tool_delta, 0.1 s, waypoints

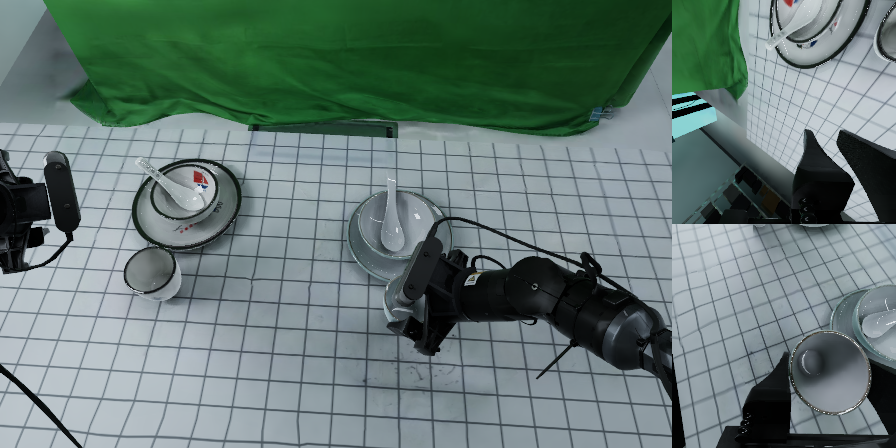R 100 599 210, -51 83 24, 42 0 91, 71. L -400 508 298, -20 87 45, 17 48 -86, 33. Camera 676, 0 87 49, 100 0 0

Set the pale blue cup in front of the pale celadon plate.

R491493526499499501459 L500500500500500500501
